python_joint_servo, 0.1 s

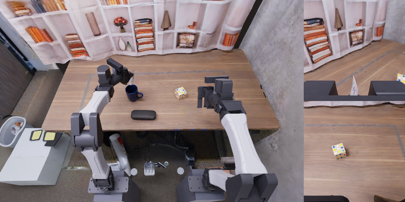R joints 0 72 72 -41 -1 -1, 338 -251 235, 75 1 -66, 2 -100 0, 74. L joints -1 110 83 15 38 8, 552 143 225, 76 -63 -16, -64 -77 -1, 13. Camera -105 7 913, 56 2 -83, -1 -100 -3
right.servo_j([-0.006, 1.254, 1.253, -0.717, -0.015, -0.019])
right.gripper.move(0.074)
left.servo_j([-0.016, 1.922, 1.451, 0.266, 0.670, 0.137])
left.gripper.move(0.013)

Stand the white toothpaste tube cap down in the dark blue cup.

left.servo_j([-0.003, 1.961, 1.313, 0.393, 0.691, 0.097])
left.gripper.move(0.010)
